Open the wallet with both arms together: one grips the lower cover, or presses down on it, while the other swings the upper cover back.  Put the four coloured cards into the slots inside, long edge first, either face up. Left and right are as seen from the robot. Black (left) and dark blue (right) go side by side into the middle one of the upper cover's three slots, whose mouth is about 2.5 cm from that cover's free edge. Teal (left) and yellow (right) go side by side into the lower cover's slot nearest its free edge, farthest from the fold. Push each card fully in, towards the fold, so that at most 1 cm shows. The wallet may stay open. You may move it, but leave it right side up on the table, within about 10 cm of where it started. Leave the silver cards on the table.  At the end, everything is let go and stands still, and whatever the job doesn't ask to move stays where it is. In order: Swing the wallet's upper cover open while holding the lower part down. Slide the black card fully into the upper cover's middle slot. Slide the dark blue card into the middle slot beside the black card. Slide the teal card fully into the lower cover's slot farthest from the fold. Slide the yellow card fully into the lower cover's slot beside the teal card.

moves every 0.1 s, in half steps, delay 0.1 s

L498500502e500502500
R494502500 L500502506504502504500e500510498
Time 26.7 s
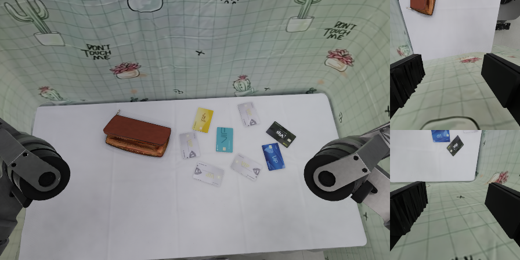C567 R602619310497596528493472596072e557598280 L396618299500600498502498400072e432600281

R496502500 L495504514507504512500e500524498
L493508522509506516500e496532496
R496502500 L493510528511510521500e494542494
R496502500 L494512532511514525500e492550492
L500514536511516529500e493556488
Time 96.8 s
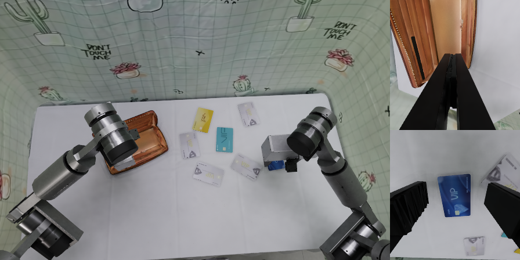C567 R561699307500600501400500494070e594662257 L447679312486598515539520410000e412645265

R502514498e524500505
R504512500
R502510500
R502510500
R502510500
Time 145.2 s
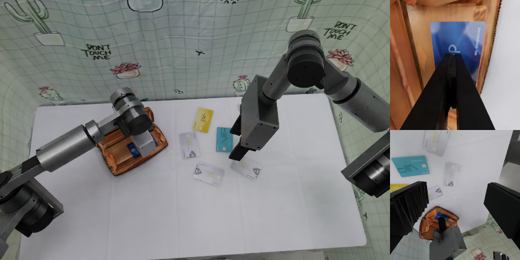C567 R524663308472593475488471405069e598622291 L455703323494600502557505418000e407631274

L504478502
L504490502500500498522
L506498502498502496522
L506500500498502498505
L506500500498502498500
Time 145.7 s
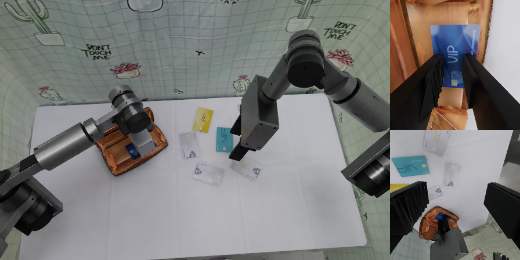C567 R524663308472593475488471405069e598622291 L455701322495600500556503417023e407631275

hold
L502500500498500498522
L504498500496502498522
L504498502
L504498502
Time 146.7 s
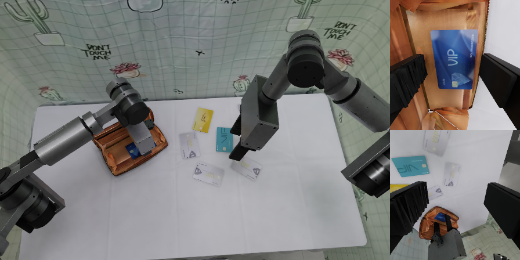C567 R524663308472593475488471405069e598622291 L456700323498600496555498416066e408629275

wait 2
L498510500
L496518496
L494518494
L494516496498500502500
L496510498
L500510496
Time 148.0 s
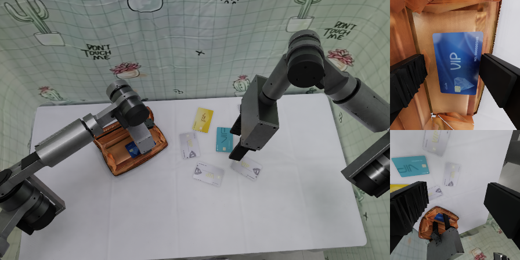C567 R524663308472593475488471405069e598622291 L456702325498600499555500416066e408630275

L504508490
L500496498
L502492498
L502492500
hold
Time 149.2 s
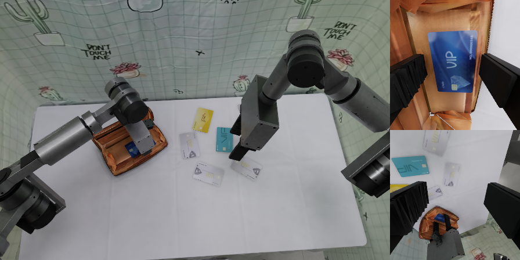C567 R524663308472593475488471405069e598622291 L456701324499600496554497416066e408630275

L500506498
L498506498
L498506498
L500504498
L500504498
L500504498498500500495
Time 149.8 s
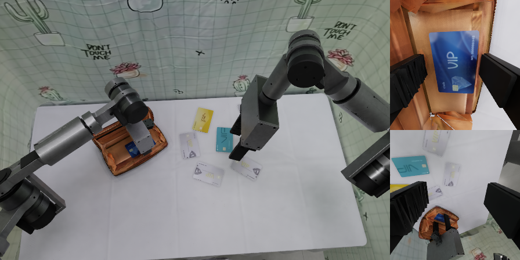C567 R524663308472593475488471405069e598622291 L456702324499600497554498416066e408630275

L500502496498500498495
L500502496498500498491
L500504496498500500495
L500506492498500500491
L498502498500500500495
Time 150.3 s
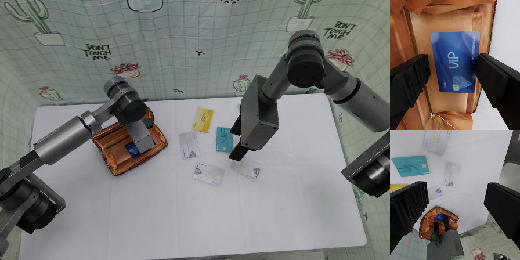C567 R524663308472593475488471405069e598622291 L456701324500600496554497416052e408630275

L500504496498500500492
L500504496498500500495
L500506492
hold
hold
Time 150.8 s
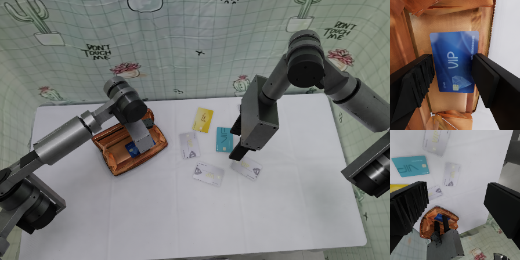C567 R524663308472593475488471405069e598622291 L456701324500600496554497416047e408630275

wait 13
L500490498500500500506
L500478500500500500506
L498476500
L500472502
L500472502
L500476504
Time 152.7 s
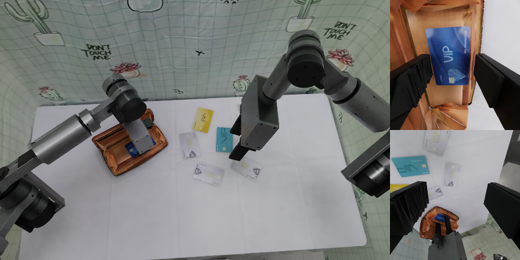C567 R524663308472593475488471405069e598622291 L456697323499600494554496416052e408628276

L500478502500498500505
L500474500500498500505
L500472502
L500472502
L502482502500498500500
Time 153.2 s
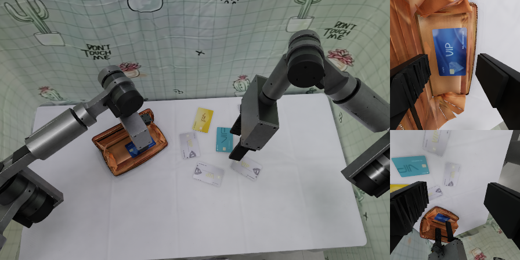C567 R524663308472593475488471405069e598622291 L456690323499600494555496416057e407626277

L500482502
L498474502502498502500
L498472504
L500478504
L496484510500498500505
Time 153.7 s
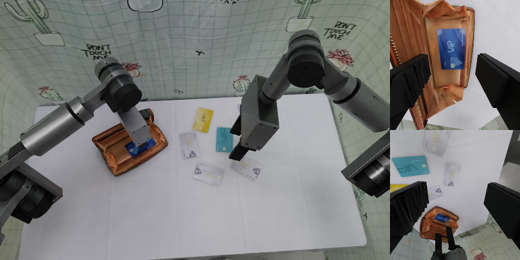C567 R524663308472593475488471405069e598622291 L456685323499600495556497417057e408623278

L489484515500498502505
L487490519
L489498523
L489502521
L489502519
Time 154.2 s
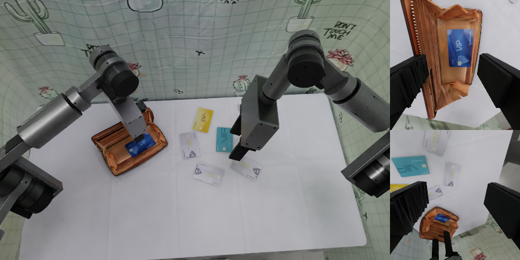C567 R524663308472593475488471405069e598622291 L452682328498600495557497418062e409620279

L498500500
L507500478
L505502484
L505510488
L511514485
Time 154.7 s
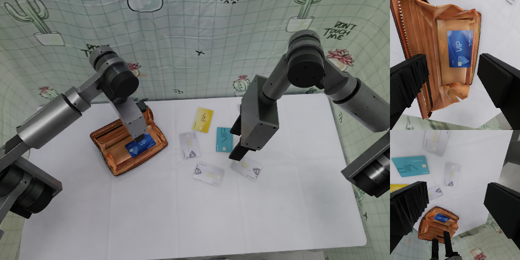C567 R524663308472593475488471405069e598622291 L454682327498600495556497417062e408620279

L511512485
L507516488
L506522492
L504522492
L504518492
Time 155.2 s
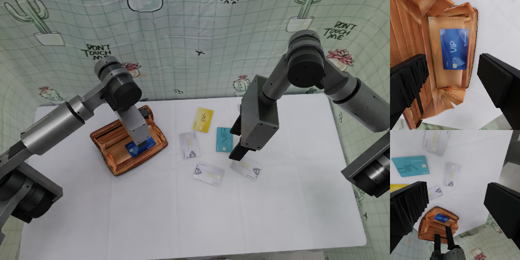C567 R524663308472593475488471405069e598622291 L455687324498600495557497418062e408624278

L502516496
L500516500
L498516500
L498514498
L498512498
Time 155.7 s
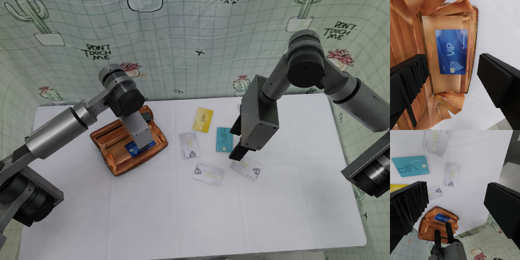C567 R524663308472593475488471405069e598622291 L456691323498600495557497418062e408626277

L498510500
L500510500
L500508500
L500508500
L500508500
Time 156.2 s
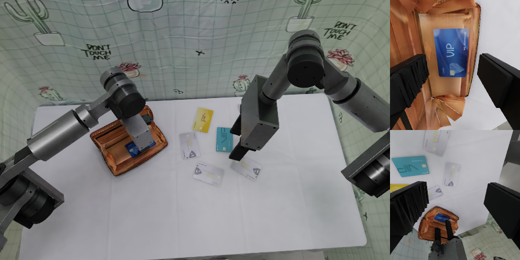C567 R524663308472593475488471405069e598622291 L456693323498600495557497418062e408627277

L500506498
L498506500
L500506500
L500506500
L500504500
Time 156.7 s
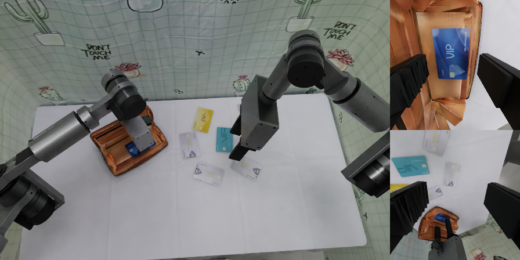C567 R524663308472593475488471405069e598622291 L456695323498600495557497418062e408627276

L500504500
L498506500
L498506500
L500504500
L500504500
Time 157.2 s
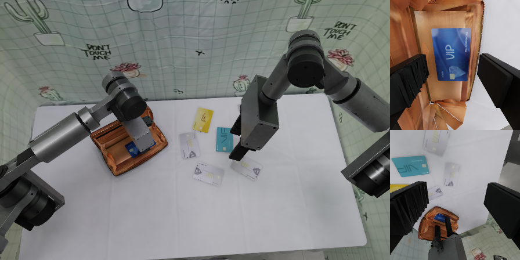C567 R524663308472593475488471405069e598622291 L456696323498600495557497418062e408628276

L500506500
L500504500
L498504500
hold
hold
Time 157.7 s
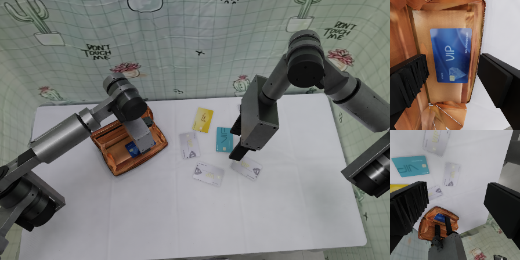C567 R524663308472593475488471405069e598622291 L456697323498600495557497418062e408628276

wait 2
L500502500
L500506500
L500506500
L498506500
L498504500502500500500
L500504500
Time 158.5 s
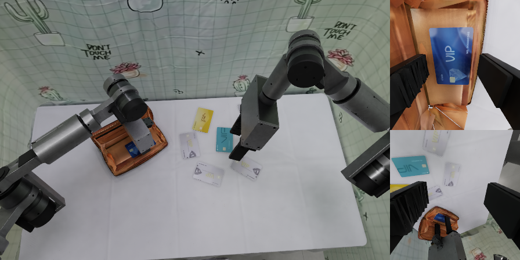C567 R524663308472593475488471405069e598622291 L455699323498600496557498418062e408629276

L500504500
L500504500
L500504500
L500504500
L500506500502500502500
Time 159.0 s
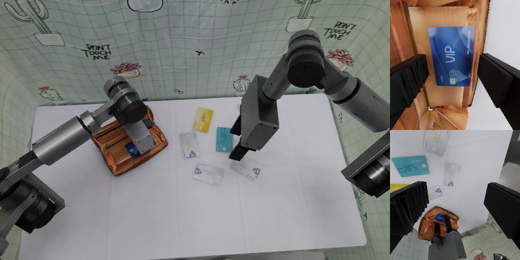C567 R524663308472593475488471405069e598622291 L455700323498600496557498418062e408630275

L500506500
L500506500
L500504500
hold
hold
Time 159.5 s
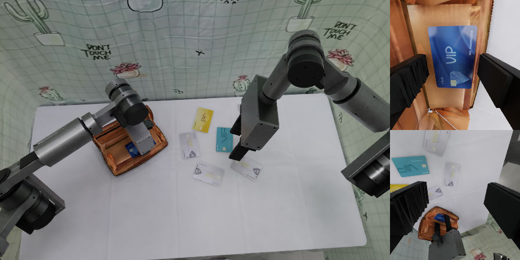C567 R524663308472593475488471405069e598622291 L455701323497600497557499418062e408630275

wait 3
L500504500
L500506500
L500504500
L498504500
L500506500
L500506500
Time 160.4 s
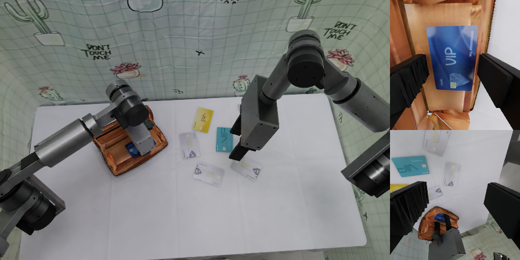C567 R524663308472593475488471405069e598622291 L455702323497600497557499418062e408630275

L500504498
hold
L500502500
L500504500
L500506500
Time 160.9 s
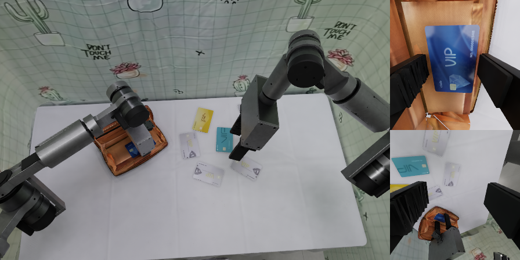C567 R524663308472593475488471405069e598622291 L455703323497600497557499418062e408631274

L500506500
L498504500
hold
hold
hold
